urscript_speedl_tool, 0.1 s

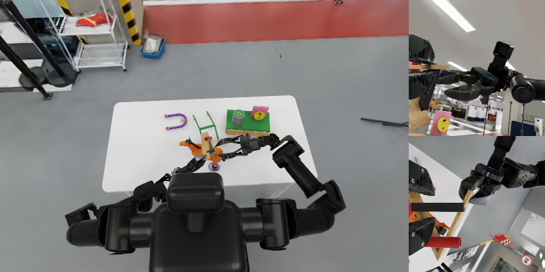R 66 1024 473, -93 35 -5, -21 -45 87, 35. L 4 1006 432, 77 -31 56, 35 94 5, 7. Camera 1280, 0 88 47, 100 0 0

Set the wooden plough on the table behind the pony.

speedl(in_tool([0.002, -0.001, 0.030, 0.00, 0.00, 0.00]), a=5) # right
rq_move(161) # right
speedl(in_tool([0.000, 0.000, 0.000, 0.00, 0.00, 0.00]), a=5) # left
rq_move(255) # left
